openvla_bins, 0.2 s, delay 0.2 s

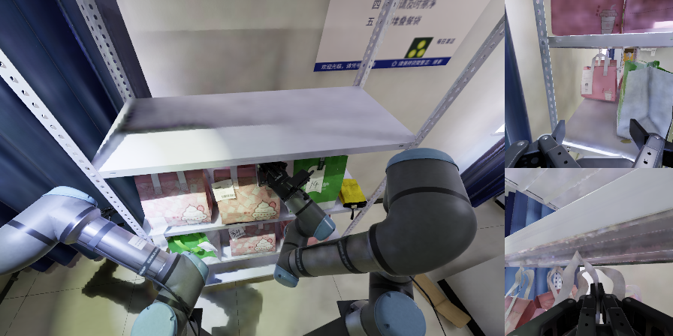R 22 -32 691, -65 -72 24, 72 -49 48, 7. L -635 242 1000, 90 -16 40, 40 66 -64, 88. Camera 1140, 1 -69 -72

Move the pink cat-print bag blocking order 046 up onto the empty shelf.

129 145 109 128 125 124 1 128 128 128 128 128 128 255
